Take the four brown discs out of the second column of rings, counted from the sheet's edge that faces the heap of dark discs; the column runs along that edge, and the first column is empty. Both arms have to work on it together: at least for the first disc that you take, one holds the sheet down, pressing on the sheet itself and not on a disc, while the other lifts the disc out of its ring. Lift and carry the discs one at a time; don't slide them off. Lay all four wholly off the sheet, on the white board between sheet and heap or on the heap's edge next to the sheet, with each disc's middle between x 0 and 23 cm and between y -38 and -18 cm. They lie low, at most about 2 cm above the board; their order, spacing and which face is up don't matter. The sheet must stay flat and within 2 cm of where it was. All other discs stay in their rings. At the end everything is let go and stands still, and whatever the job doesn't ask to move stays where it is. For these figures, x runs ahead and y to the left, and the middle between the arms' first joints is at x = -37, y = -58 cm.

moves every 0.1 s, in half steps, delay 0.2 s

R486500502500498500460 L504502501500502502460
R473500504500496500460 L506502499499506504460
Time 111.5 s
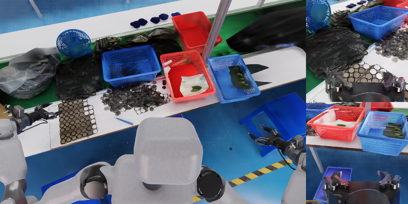C561 R644746345461559571589502546088e620712217 L363745377540559570587500450088e371716245

R436502510500492500460 L514506498496514510462
R407502514502490502460e489486482 L520510499496518514481
R376500517502486502460e489486482 L529516498493524517492e483454518
R364506515500484502466 L537520496493530521500e482448522
R353506517502482502482 L539520496490534523500
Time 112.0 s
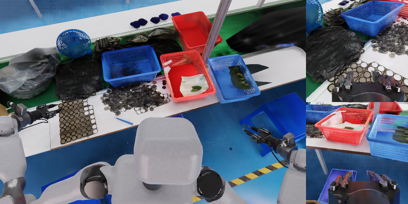C561 R628746348457558569586502552019e619711215 L367747377543564564580507440041e369712248

R353504517502482502500 L537522496490534523500
R354504515502482502500e506490503 L536520500492534523500
R354504515502482502500e513484510 L537522498492532523500
R354508513500480502500 L539524496492532523500
R354508511502480502500 L539524496492534523500
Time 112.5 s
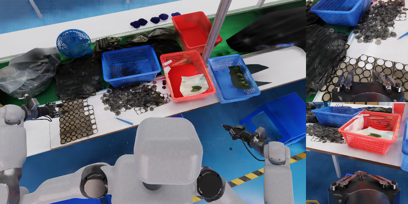C561 R593748353447556563578503563000e619711216 L376752377544577546556516419041e366702255

R354506511502482502500 L537526496492534523500
R354506511502482502500e541478551 L537524498492534523500
R352506511502482502500e552468569 L537528496490534523500
R355512505500482502500 L535528495490534523500
R356512503500480502500 L533530495490534523500
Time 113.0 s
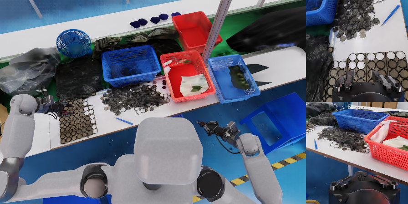C561 R558749358437554556568503573000e628707229 L384758376538588529526520405041e364696264

R357510506502482502500 L533530495492534523500
R357512506502482502500 L531532495492534523500
R358514502500482502500 L529534494492534523500
R362516502500482500500 L525538496490534523500
R362520502500482500500 L525538496490534523500
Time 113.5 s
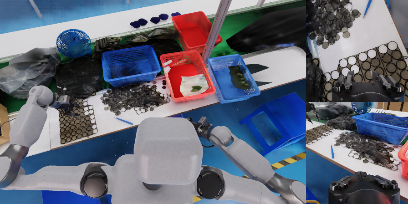C561 R522752361429552547557503582000e637695264 L391765375525596513493516401041e364689276

R364524503500482500500 L519538497492532523500
R368526505500482500500e424468697 L517538497493530521500
R367522509502484500500e410496674 L511534496493526517500
R367522511502484502500 L509530495494524515500
R367522511502484502500 L505524497496518512500
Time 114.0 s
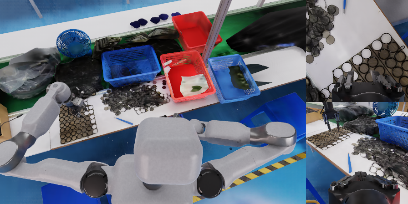C561 R487757362422551536543503590000e626681315 L395773375508600503465506407041e365683286

R368524516502486502500 L505520497496514510500
R366526513502486502500 L501514496497508508500
R368528514502486502500 L502510498497506504500
R368530516502486502500 L500506498
R370530516502486502500 L498504498e503484505
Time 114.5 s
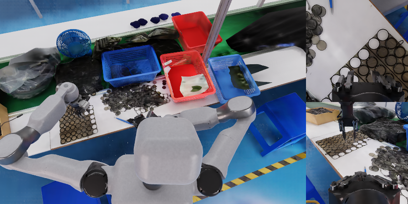C561 R453763363416549525530502596000e597686344 L396777375501600500454500411041e367681291

R370534516502486502500e386554543 Le504482503
R370538516502486502500e386558533
R386540516502488500500
R402538517504492501500
R427532515502494500500
